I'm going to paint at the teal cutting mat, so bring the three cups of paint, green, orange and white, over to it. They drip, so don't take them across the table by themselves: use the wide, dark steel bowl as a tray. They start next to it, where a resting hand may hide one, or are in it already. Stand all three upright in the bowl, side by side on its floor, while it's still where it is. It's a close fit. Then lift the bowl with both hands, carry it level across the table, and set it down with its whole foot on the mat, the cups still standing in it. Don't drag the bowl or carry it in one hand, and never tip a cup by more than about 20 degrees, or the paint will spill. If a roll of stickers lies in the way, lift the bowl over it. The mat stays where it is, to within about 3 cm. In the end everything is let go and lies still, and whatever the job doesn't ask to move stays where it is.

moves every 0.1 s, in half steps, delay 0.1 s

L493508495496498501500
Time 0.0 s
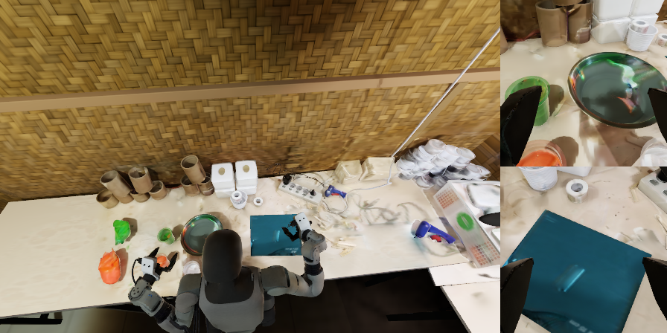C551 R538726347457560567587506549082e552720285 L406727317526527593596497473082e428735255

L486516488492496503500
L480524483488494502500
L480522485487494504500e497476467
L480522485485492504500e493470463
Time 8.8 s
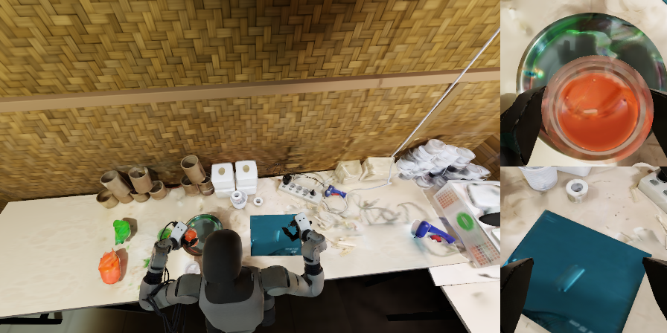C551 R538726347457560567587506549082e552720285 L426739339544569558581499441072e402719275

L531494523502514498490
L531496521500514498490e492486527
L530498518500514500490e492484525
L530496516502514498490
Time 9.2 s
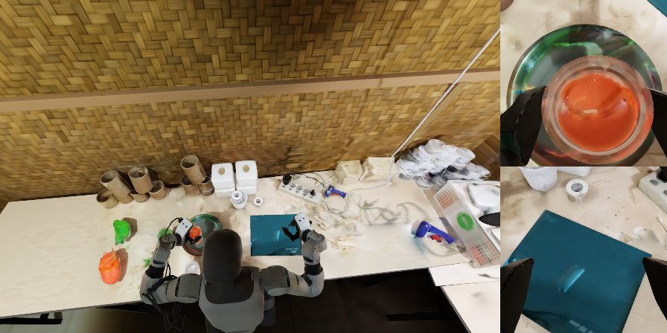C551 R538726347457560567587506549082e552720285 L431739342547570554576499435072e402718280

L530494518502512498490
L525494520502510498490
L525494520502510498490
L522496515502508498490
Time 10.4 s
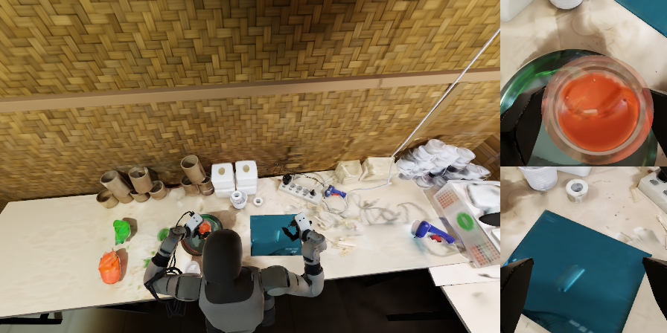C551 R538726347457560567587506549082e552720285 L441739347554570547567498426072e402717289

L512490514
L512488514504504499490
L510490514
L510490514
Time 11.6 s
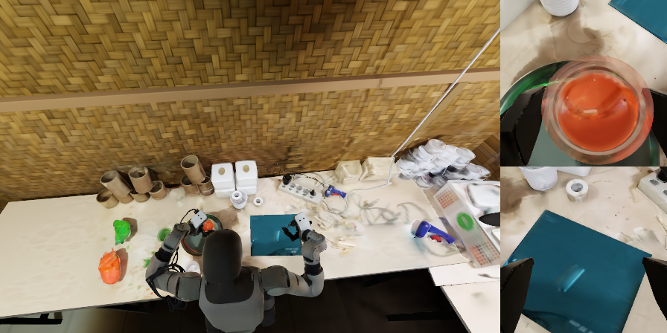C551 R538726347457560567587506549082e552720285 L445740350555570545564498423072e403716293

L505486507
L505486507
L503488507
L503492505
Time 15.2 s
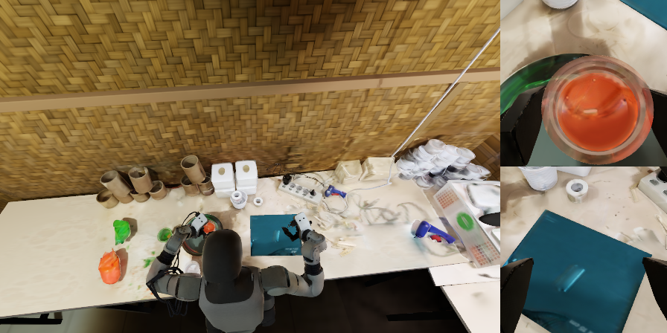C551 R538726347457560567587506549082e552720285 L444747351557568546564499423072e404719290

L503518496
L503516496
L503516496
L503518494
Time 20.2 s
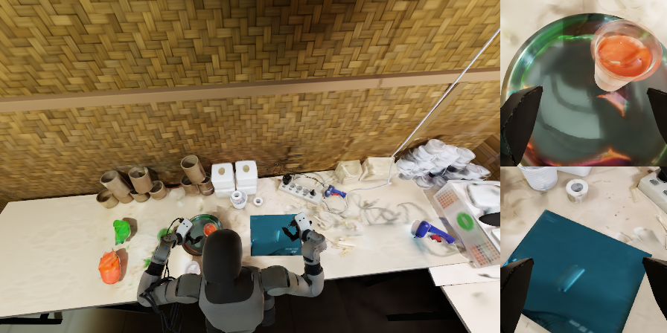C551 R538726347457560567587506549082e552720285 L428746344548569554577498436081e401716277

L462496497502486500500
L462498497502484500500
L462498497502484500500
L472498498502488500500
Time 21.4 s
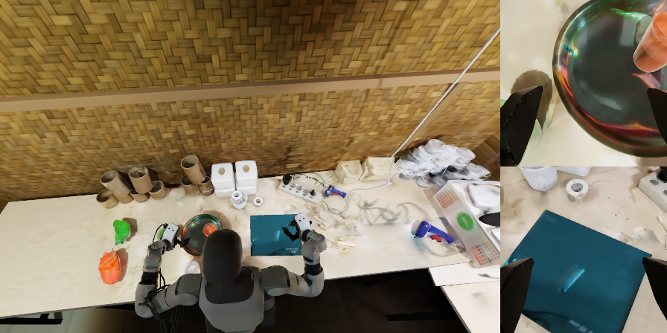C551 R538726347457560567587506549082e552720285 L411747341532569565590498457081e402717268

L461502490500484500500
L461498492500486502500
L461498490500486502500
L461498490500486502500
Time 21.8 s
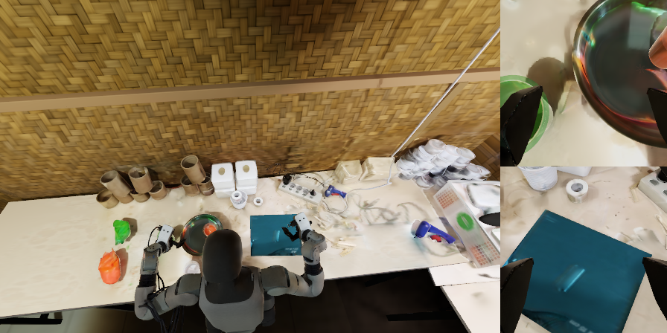C551 R538726347457560567587506549082e552720285 L404747339527570567594498465081e403717267

L469498493502488500500
L469500493502488500500
L469500491500488500500
L467500491500490502500
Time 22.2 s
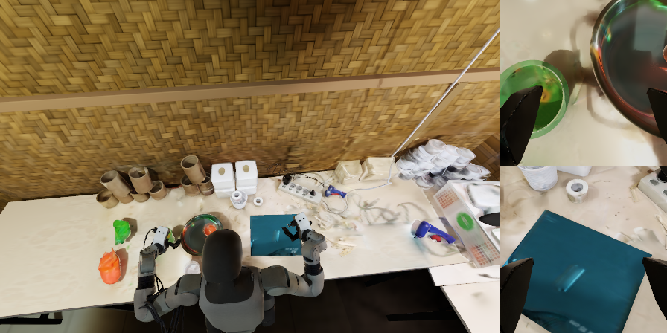C551 R538726347457560567587506549082e552720285 L400747338523569569595498470081e403717266

L467498491500490502500
L469498493500490502500
L473498494500492500500
L475500492500492500500
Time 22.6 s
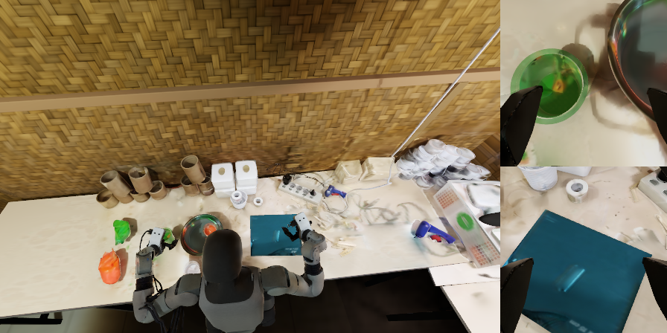C551 R538726347457560567587506549082e552720285 L395747337518569570597498476081e403716265

L477498493500494502500
L479498493500494502500
L484498496
L484498496
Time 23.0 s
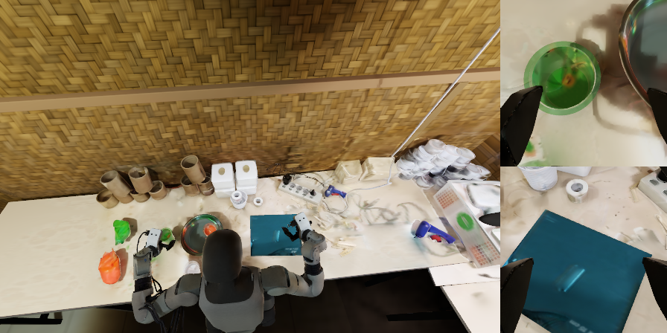C551 R538726347457560567587506549082e552720285 L393748336517569570598498478081e403716265

L484498496500496502500
L482498495
L484498496500496502500
L484498496
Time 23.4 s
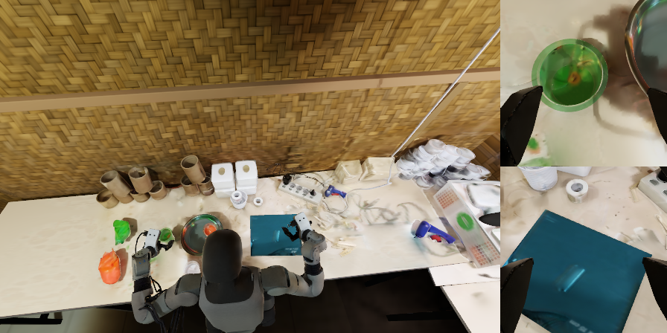C551 R538726347457560567587506549082e552720285 L390748336515569570598498480081e403716264

L484496496500496500500
L482496495
L482496495
L482498495499496504500
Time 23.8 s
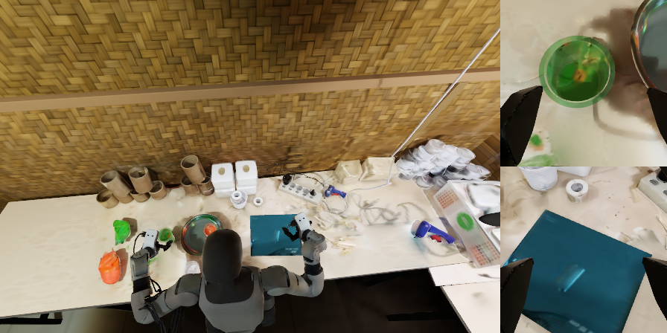C551 R538726347457560567587506549082e552720285 L389748336515569571598497482081e403716264

L484496496
L484496496
L484498496
L488496496
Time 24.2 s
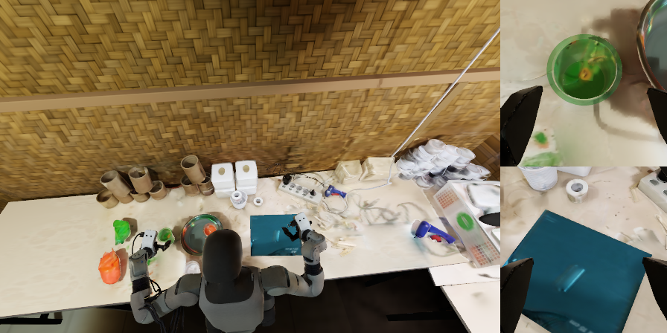C551 R538726347457560567587506549082e552720285 L387748335514569571598498483081e403716264

L492496497
L494496497
L494496499
L496496499
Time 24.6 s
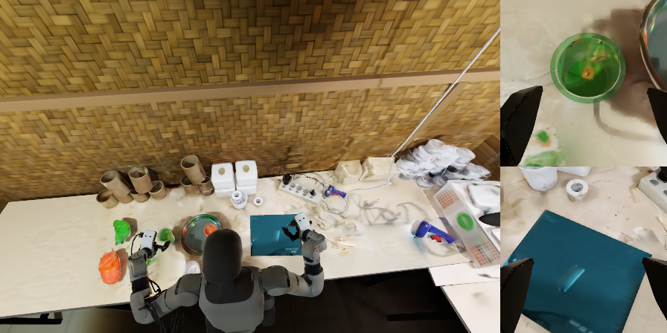C551 R538726347457560567587506549082e552720285 L387748335513569571599498483081e403716264

L496496499
hold
hold
hold
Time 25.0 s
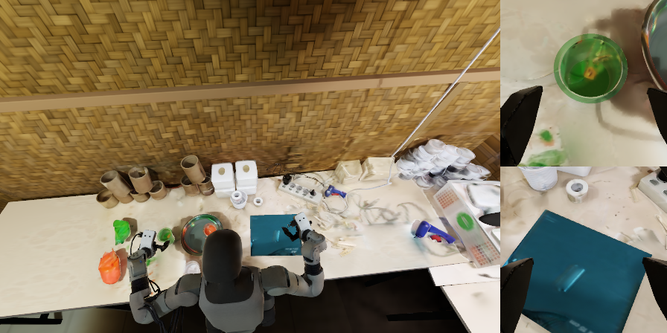C551 R538726347457560567587506549082e552720285 L386747335513569571599499483081e403715264

hold
L498512502
L497524504500504498500
L497528504
L501532508498506498500
L503532510498508500500
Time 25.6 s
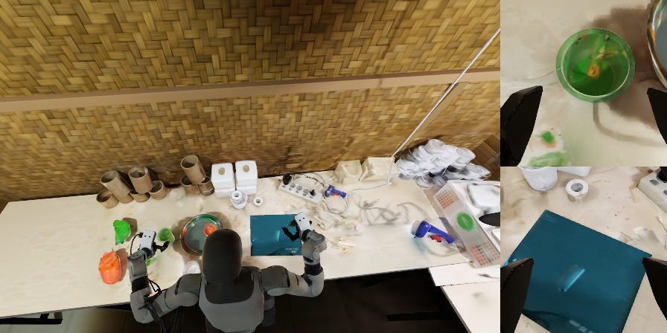C551 R538726347457560567587506549082e552720285 L385750336514569571598499481081e403716266

L503530508498506500500
L504524515
L507518523500504500500
L507516519
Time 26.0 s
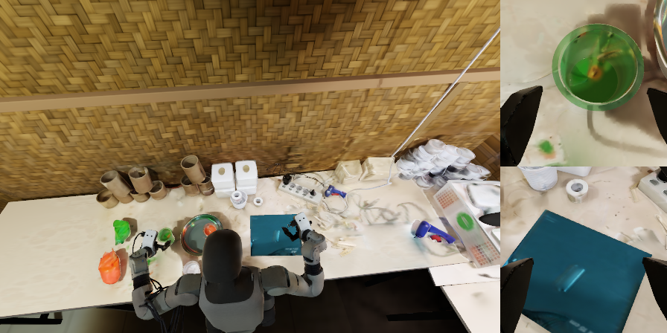C551 R538726347457560567587506549082e552720285 L385754338516569570598499479081e403717268

L507514519
L508512525
L508512525
L507514523
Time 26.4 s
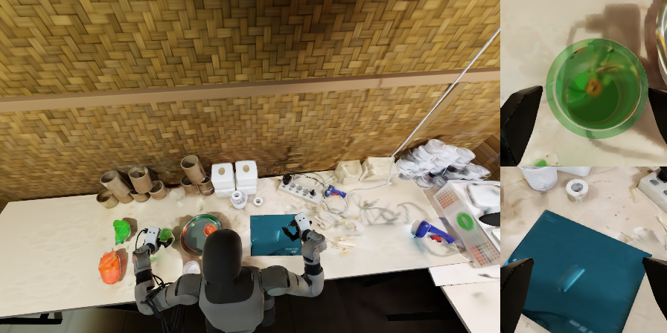C551 R538726347457560567587506549082e552720285 L387755343517569571598499478081e403719272

L507514523
L506510517498500500471
L503508507498500500471
L504506501498502500481
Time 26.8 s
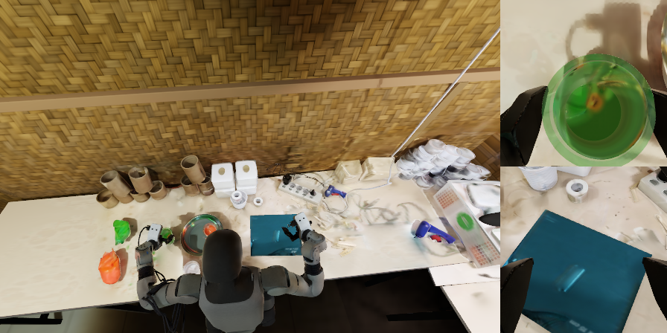C551 R538726347457560567587506549082e552720285 L387756346517569570598499478072e403719275

L504506501498502500481
L504506501498500500481
L514486504498502500490
L523466505498506500490
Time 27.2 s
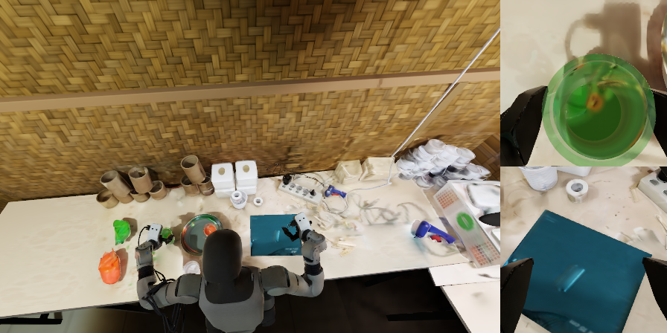C551 R538726347457560567587506549082e552720285 L387756346517569570598499478072e402719275

L537442509500522500490
L542422514504534499490
L546428515504542499490
L548436515505544497490
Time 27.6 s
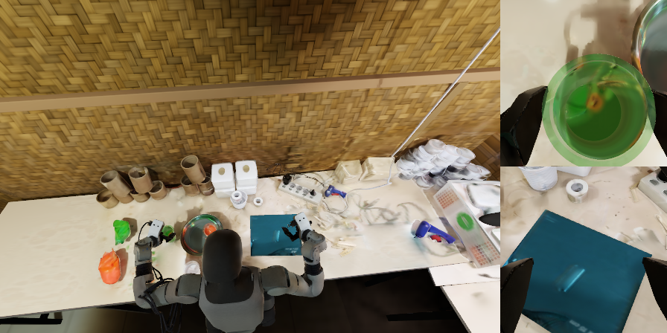C551 R538726347457560567587506549082e552720285 L392748347525571566594499466072e400714276

L548450515505544497490
L545462511503540496490
L543478508502536498490
L539488508500532500490
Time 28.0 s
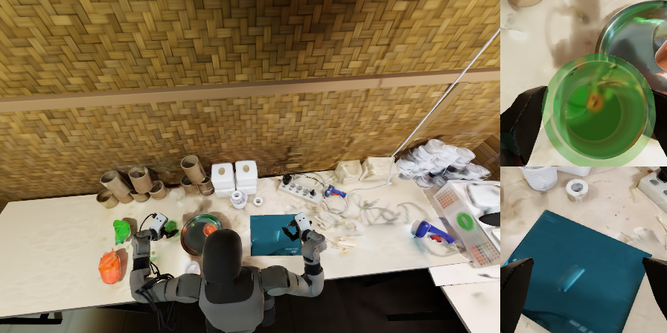C551 R538726347457560567587506549082e552720285 L401739349543569558581499441072e398709280

L533496507500528500490
L529498508502526500490
L531500507502526500490
L533498509502528500490
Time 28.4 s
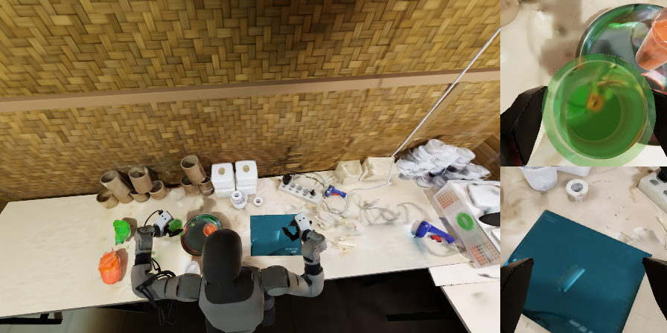C551 R538726347457560567587506549082e552720285 L406739350551570551572499431072e398708283

L529500506500522500490
L527500506500522500490
L531500507500522498490
L535498509502524498490
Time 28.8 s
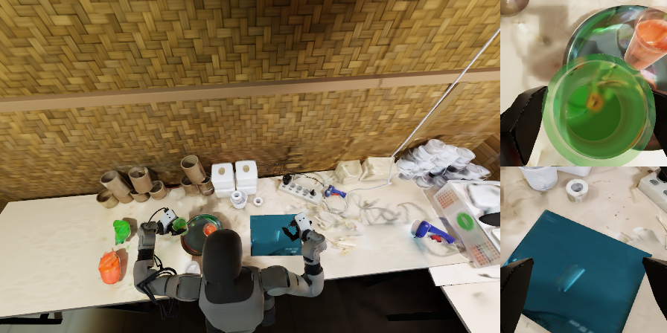C551 R538726347457560567587506549082e552720285 L411739351557570543562499421072e399709287

L531500509502522498490
L529500508502520500490
L525498508502518500490
L525498506502516500490
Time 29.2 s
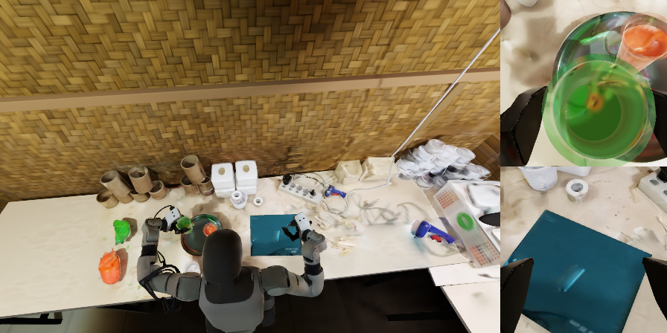C551 R538726347457560567587506549082e552720285 L416740353562570536552499414072e400709291

L523496505502514498490e500490514
L523496507502514498490e500488512
L521494507503512496490
L519494507503510496490
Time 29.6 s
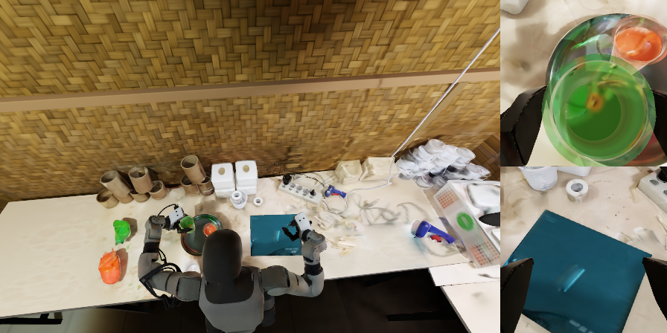C551 R538726347457560567587506549082e552720285 L420740353564570530544499410072e400709293

L518494505503510496490
L515492506503508496490
L513494506502506498490
L513494506502506498490
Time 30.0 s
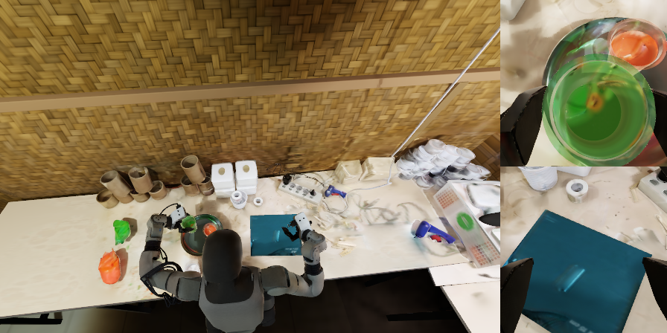C551 R538726347457560567587506549082e552720285 L421740354566570528541498409072e401709294

L515492506504506499490e499488506
L517492509504506499490e499486508
L517492507505506497490
L519492507503508496490
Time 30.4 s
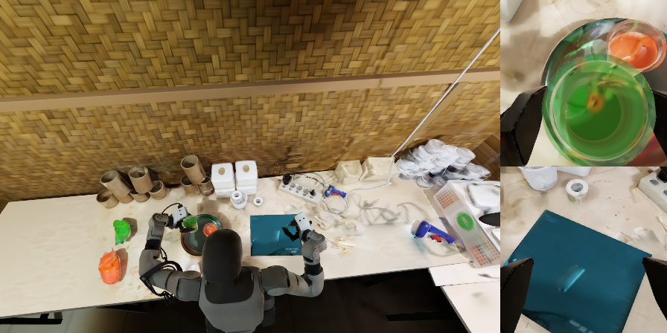C551 R538726347457560567587506549082e552720285 L423741354566571526539498408072e401707295

L515490508503506496490
L515490508504506499490
L515492506504506499490
L517492507504506499490
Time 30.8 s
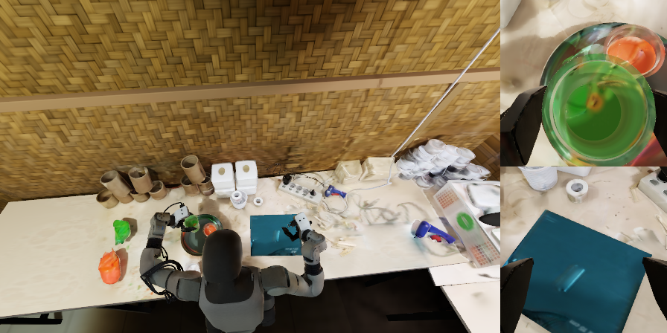C551 R538726347457560567587506549082e552720285 L425741354567570525537498407072e401707296

L515490508504506499490
L511490506
L507490505e499488504
L507492505e499488504
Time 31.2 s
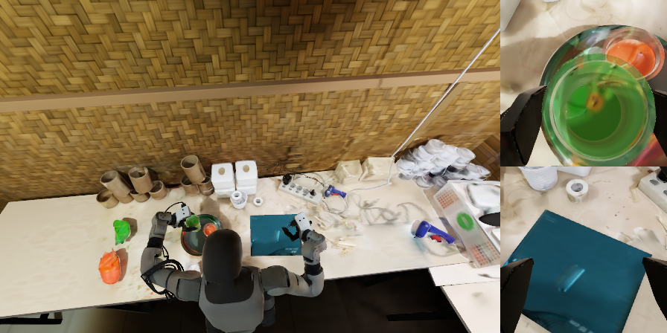C551 R538726347457560567587506549082e552720285 L426741355567571524535498406072e401708297

L507490505
L505490505
L503490505
L503490505
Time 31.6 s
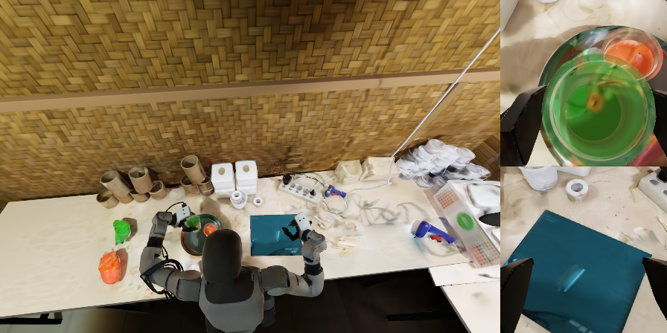C551 R538726347457560567587506549082e552720285 L427741355568570523534499406072e401706297

L501494504
hold
hold
hold
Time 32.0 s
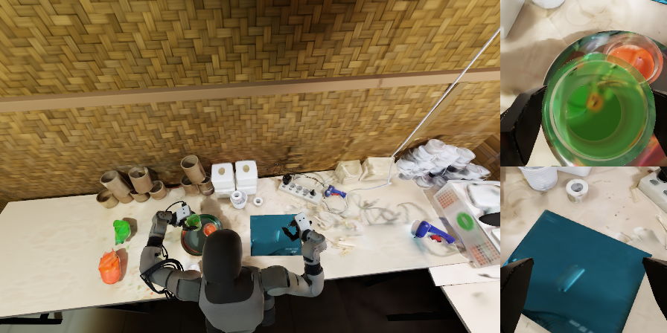C551 R538726347457560567587506549082e552720285 L427740355568569524534499406072e401706297

hold
hold
L498512500
L498524500
L498534498
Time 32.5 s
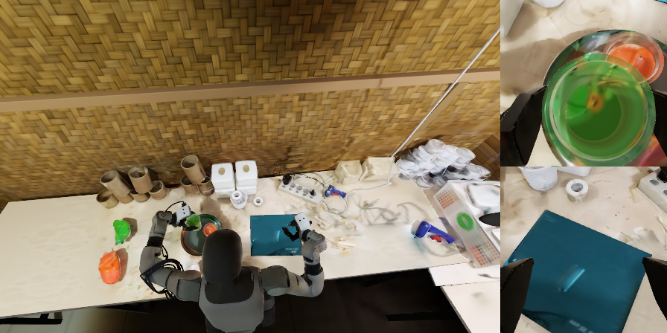C551 R538726347457560567587506549082e552720285 L427741355568569525534500406072e401707297

L500534498
L500534498
L500536498
L501540496
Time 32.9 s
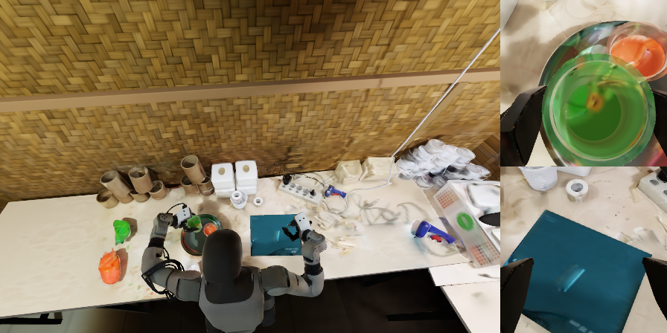C551 R538726347457560567587506549082e552720285 L426745355568569525534500406072e402709297

L500540498
L502528498
L502528498
L501532496
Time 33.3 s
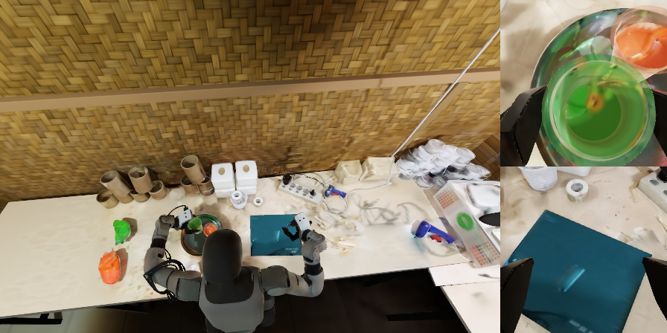C551 R538726347457560567587506549082e552720285 L426751356568569525534500406072e403712298

L501530496
L501522496
L503518496
L505516497498502500514
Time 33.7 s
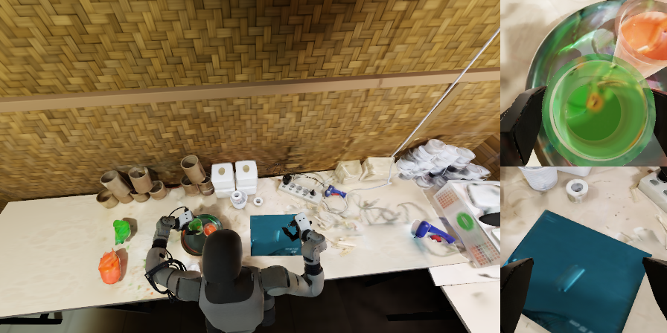C551 R538726347457560567587506549082e552720285 L426754356568569525534500406072e404713298

L503512496498502500510
L503508494498502500508
L503508494
L505506495
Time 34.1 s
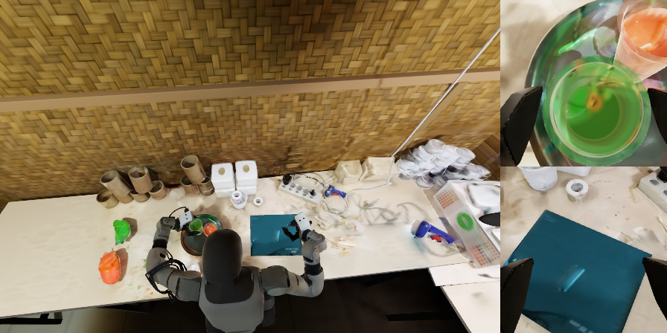C551 R538726347457560567587506549082e552720285 L426755356568569525535501406081e404713298

L505506495
L503506494
L495478493
L489448492
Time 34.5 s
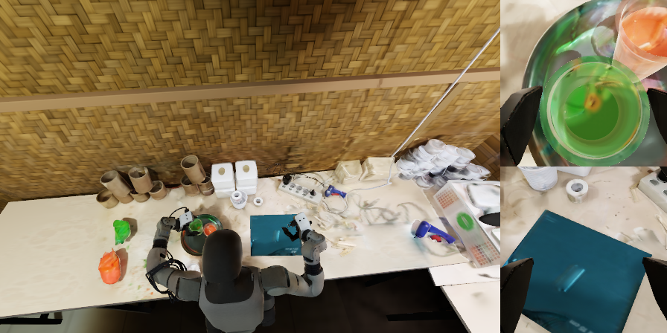C551 R538726347457560567587506549082e552720285 L426755355568570524533500406081e403712298

L484410496
L490384501
L498392502
L502412498
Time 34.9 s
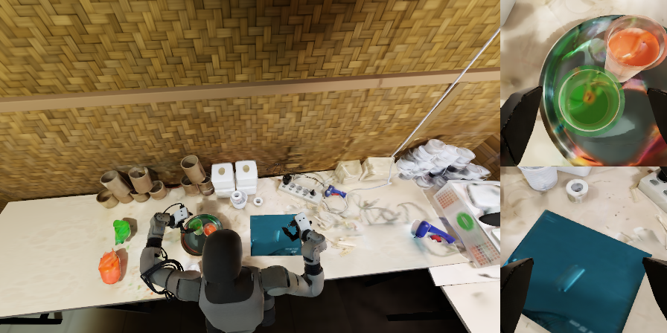C551 R538726347457560567587506549082e552720285 L424741354567570523533500406081e401706297

L502448500
L500474500e496480497
L500488502e498488498
L500496502
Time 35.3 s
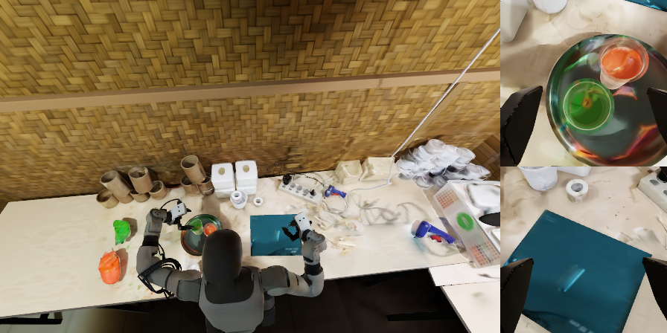C551 R538726347457560567587506549082e552720285 L424732354568570523533499406081e400702297

hold
L499496504
L500496502
L500496502
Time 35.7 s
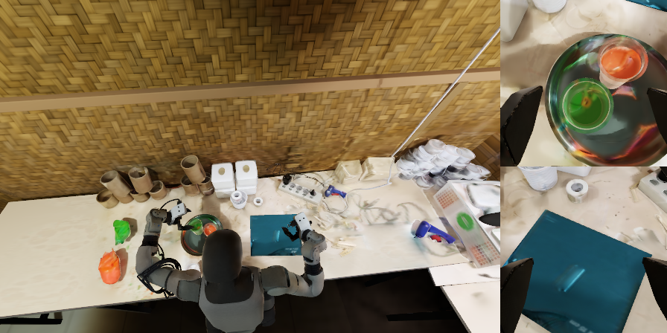C551 R538726347457560567587506549082e552720285 L424732354568569523533499406081e400701297

hold
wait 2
L502500498e500500500
L507504495498502498500e500504498
L514510490499504496500e501512496
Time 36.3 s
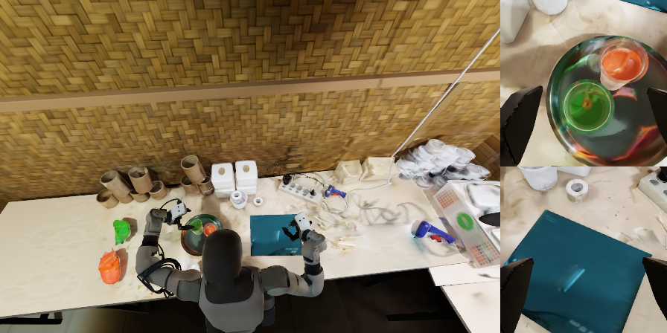C551 R538726347457560567587506549082e552720285 L424732354568569524533499406081e400702296

L523516483497508492500e501520492
L532522476498512488500e501528490
L534522473500512486500e500532486
L537522467500512484500e501536478
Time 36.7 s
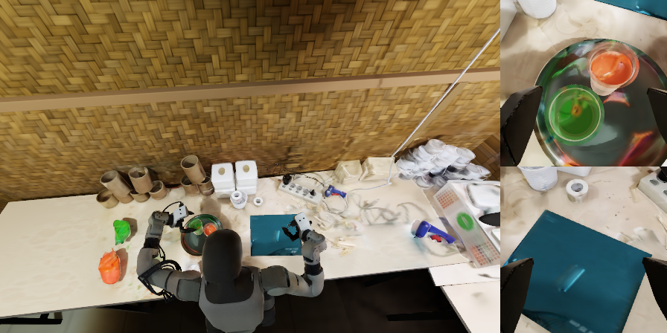C551 R538726347457560567587506549082e552720285 L428735351573565520530495405081e400705295

L538520463503512482500e502538472
L534516458505510480500e503540466
L529514454505508480500e504540458
L523510451507504481500e505540450
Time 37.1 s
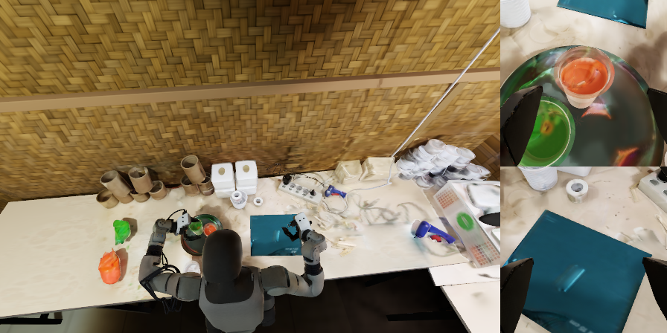C551 R538726347457560567587506549082e552720285 L434741343581556515524491403081e401712289

L517504450509500481500e508536443
L508502447510496485500e509532435
L498498445510492489500e512526429
L490498442509488493500e515518423
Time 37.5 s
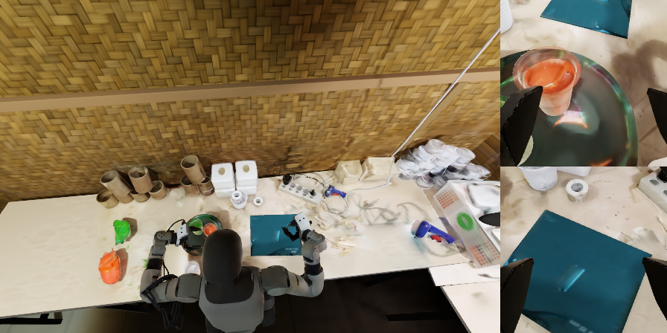C551 R538726347457560567587506549082e552720285 L436743333587546518525490404081e402718278

L484496441508486497500e518508420
L479494438508484503500e520500418
L473494437507484509500e522490418
L471492437504484513500e524482421
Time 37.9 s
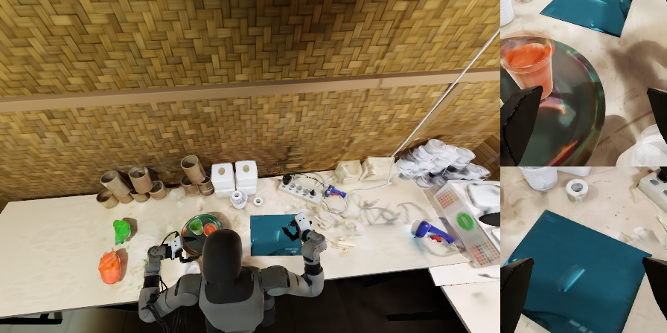C551 R538726347457560567587506549082e552720285 L432743321585544529536492407081e406719262

L469492437502484516500e525476425
L471492437499484520500e528470429
L472492439497486524500e528466435
L474490442495490523500e526462445
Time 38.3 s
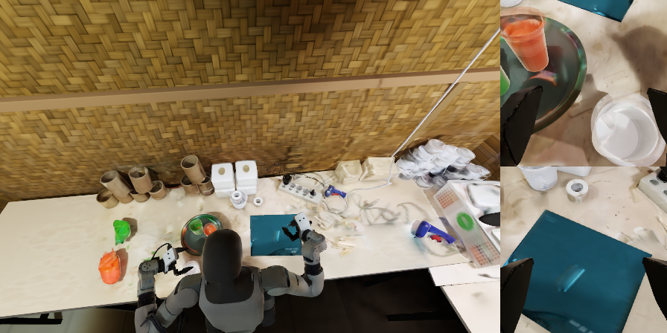C551 R538726347457560567587506549082e552720285 L427742312577551537545496411081e410716251

L477490446495492523500e525462453
L481492453493492521500e524464461
L486494460491494519500e521470469
L490496468492496513500e515476478
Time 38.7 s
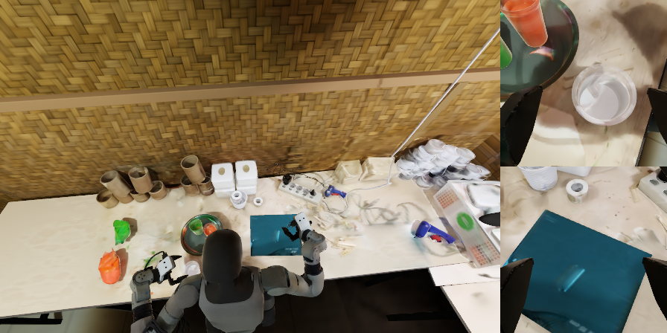C551 R538726347457560567587506549082e552720285 L422740303567563540551501414081e414710243

L495498477493498509500e510482485
L498502484495500503500e507488491
L502504486
L502506488
